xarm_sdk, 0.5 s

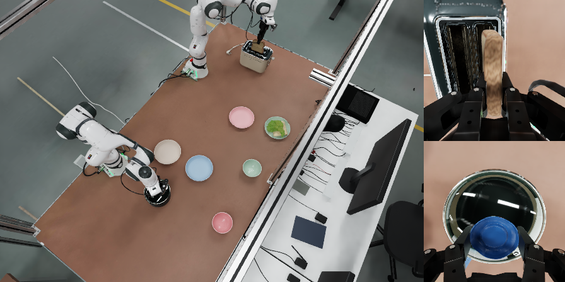R 386 -533 164, 0 0 -100, 29 -96 0, 63. L 351 860 272, 4 -33 -94, 3 -94 33, 19. Camera 926 -750 1895, -23 37 -90, 84 55 2
right.set_servo_cartesian([386.1, -532.8, 164.2, -179.7, 0.1, 16.6])
right.set_gripper_position(612)
left.set_servo_cartesian([351.0, 860.2, 272.1, 160.7, -1.6, 2.6])
left.set_gripper_position(180)

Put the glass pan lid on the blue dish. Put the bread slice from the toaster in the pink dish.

right.set_servo_cartesian([404.8, -472.6, 193.3, -179.9, 0.0, 16.0])
right.set_gripper_position(219)
left.set_servo_cartesian([354.9, 813.0, 325.6, 166.4, -2.3, -1.2])
left.set_gripper_position(0)
